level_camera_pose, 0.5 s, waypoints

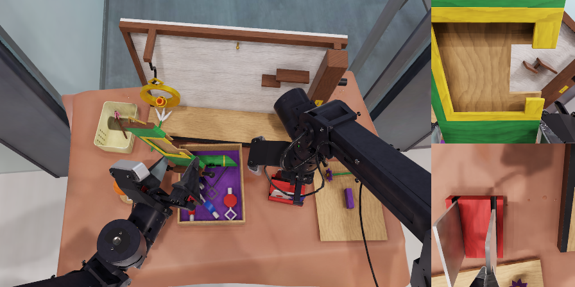R 160 727 220, 1 100 1, 20 -1 98, 3. L -71 623 207, 41 9 91, 76 -58 -29, 72. Camera 813, -1 93 37, 100 1 0
R540682305501600501520499598003 L482656302541509591576442471072

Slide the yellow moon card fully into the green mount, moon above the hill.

R519648300451586517528498596000 L482656302541509591576442471031
